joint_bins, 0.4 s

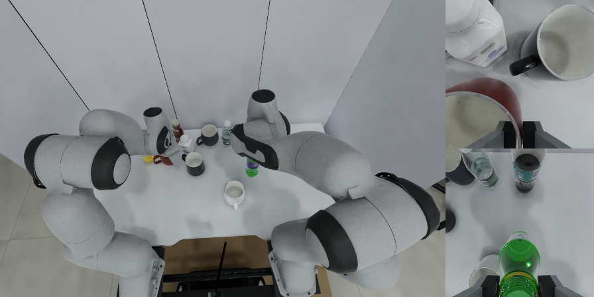R joints 6 -23 12 -153 6 130 59, 371 -182 268, 0 0 -100, 0 -100 0, 32. L joints -14 10 -1 -142 -9 147 98, 440 184 113, -11 -6 -99, -86 -50 12, 5. Camera -151 -41 1105, 53 -1 -85, -6 -100 -2

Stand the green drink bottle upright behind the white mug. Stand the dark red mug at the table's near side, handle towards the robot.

128 128 128 128 128 128 128 0 128 128 128 128 128 128 128 0
